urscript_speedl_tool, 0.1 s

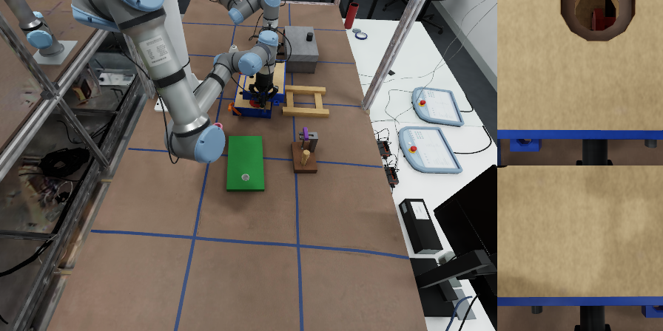R 75 843 968, 0 100 0, 99 0 -11, 22. L 112 842 1324, -1 100 0, -99 -1 11, 22. Camera 986, 1 82 58, 100 -1 0

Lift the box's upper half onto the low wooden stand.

speedl(in_tool([0.000, 0.060, 0.000, 0.00, 0.00, 0.00]), a=5) # right
rq_move(255) # right
speedl(in_tool([0.000, -0.059, 0.002, 0.00, 0.00, 0.00]), a=5) # left
rq_move(255) # left
